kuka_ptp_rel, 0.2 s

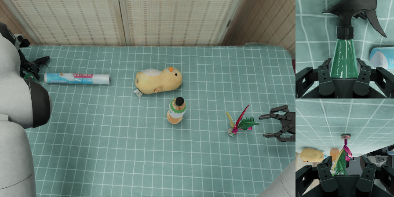R joints -31 41 -27 -109 43 79 -36, 329 -495 93, 1 91 -42, -100 2 0, 58. L joints -2 60 34 -73 -31 106 -4, 624 484 30, -27 -12 -96, -7 -99 14, 49. Camera 140 -45 880, 38 -1 -92, -4 -100 -1

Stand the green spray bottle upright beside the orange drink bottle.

R: GRIP(58.1)
L: PTP_REL {A1 -1.15, A2 -4.89, A3 0.44, A4 -3.74, A5 0.59, A6 -0.16, A7 1.58}
L: GRIP(8.7)
